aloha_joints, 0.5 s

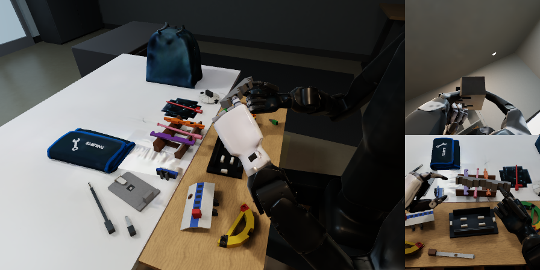R joints -18 -18 37 -28 71 -5 -45, 423 -47 231, 46 63 62, 86 -13 -50, 27, tips 9 90 177, 9 138 189, -6 89 119, -24 94 123, -44 99 121. L joints -16 26 -5 -19 20 -17 -5, 407 112 244, 34 -90 -25, 52 -4 85, 42, tips -14 94 177, -12 159 180, 3 103 116, 23 104 115, 41 111 118. Camera 312 608 570, 28 -72 -63, -93 -36 0
[-0.279, 0.456, -0.091, -0.324, 0.343, -0.292, -0.093, 0.48, -0.014, 0.094, 0.177, -0.012, 0.159, 0.180, 0.003, 0.103, 0.116, 0.023, 0.104, 0.115, 0.041, 0.111, 0.118, -0.316, -0.313, 0.646, -0.493, 1.240, -0.095, -0.779, 0.33, 0.009, 0.090, 0.177, 0.009, 0.138, 0.189, -0.006, 0.089, 0.119, -0.024, 0.094, 0.123, -0.044, 0.099, 0.121]

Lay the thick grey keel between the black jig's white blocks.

[-0.408, 0.432, -0.228, -0.218, 0.367, -0.311, -0.016, 0.46, -0.014, 0.094, 0.177, -0.012, 0.159, 0.180, 0.003, 0.103, 0.116, 0.023, 0.104, 0.115, 0.041, 0.111, 0.118, -0.316, -0.313, 0.646, -0.493, 1.240, -0.095, -0.779, 0.00, 0.009, 0.090, 0.177, 0.009, 0.138, 0.189, -0.006, 0.089, 0.119, -0.024, 0.094, 0.123, -0.044, 0.099, 0.121]
